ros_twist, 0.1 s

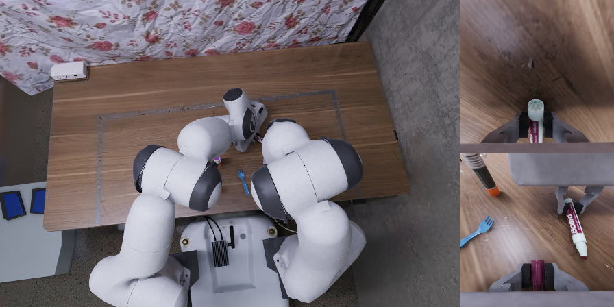R 365 -214 28, 29 33 -90, 76 -65 0, 16. L 485 -174 20, -26 -31 -92, 76 -65 0, 16. Camera 75 -7 1195, 29 -4 -96, -15 -99 0

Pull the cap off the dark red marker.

right_twist: {linear: {x: -0.012, y: 0.014, z: -0.023}, angular: {x: 0.00, y: 0.00, z: 0.00}}
right_gripper: {position: 0.010}
left_twist: {linear: {x: 0.002, y: -0.001, z: -0.007}, angular: {x: 0.00, y: 0.00, z: 0.00}}
left_gripper: {position: 0.010}
